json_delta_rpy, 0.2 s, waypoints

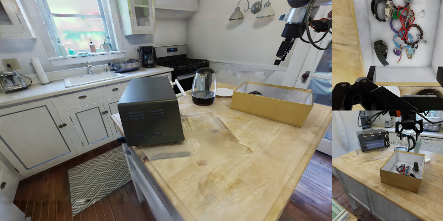R 494 -395 254, 13 -8 -99, -7 99 -9, 88. Camera 302 467 382, 71 -53 -47, -63 -78 -6

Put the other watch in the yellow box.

{"arm": {"position": {"x": -32.7, "y": 18.6, "z": 18.8}, "rotation": {"roll": -0.1, "pitch": 0.6, "yaw": -3.8}}}
